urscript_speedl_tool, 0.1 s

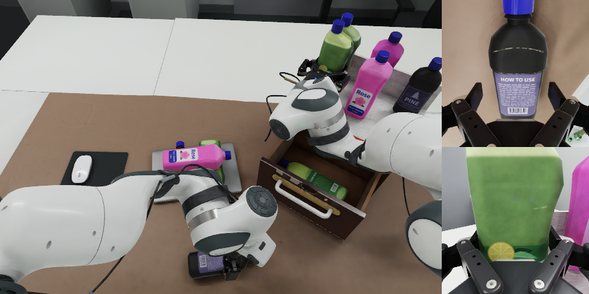R 345 607 784, 58 1 81, 81 1 -58, 83. L -6 873 268, -24 97 -2, 13 2 -99, 88. Camera 924, -1 80 60, 100 1 0

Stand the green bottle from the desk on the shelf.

speedl(in_tool([-0.017, 0.001, -0.004, 0.01, 0.03, -0.03]), a=5) # right
rq_move(74) # right
speedl(in_tool([0.013, 0.000, 0.066, 0.00, 0.00, 0.00]), a=5) # left
rq_move(0) # left
